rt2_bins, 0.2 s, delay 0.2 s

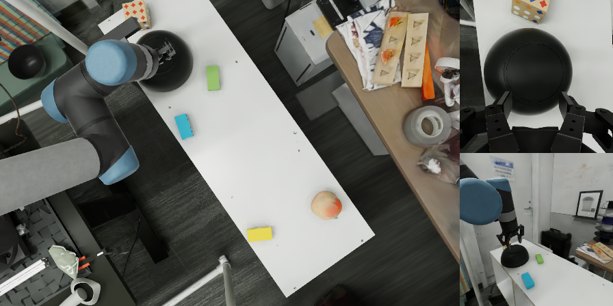R 582 182 119, 22 20 -96, 98 -2 22, 55. Camera 607 -137 1026, 2 4 -100, 86 -50 0

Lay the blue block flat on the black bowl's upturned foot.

0 122 110 123 123 135 122 90
